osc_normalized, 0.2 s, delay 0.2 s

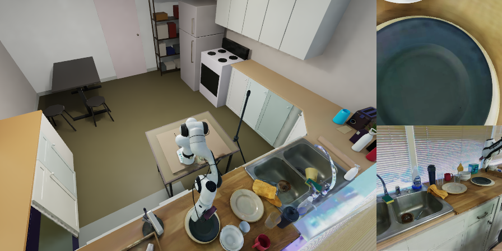R 618 -249 142, 9 -25 -96, 32 -91 26, 4. Camera 973 -524 1436, -64 34 -69, 47 88 0

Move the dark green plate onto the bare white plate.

[-0.003, -0.002, 0.000, 0.000, 0.000, 0.000, 0.88]
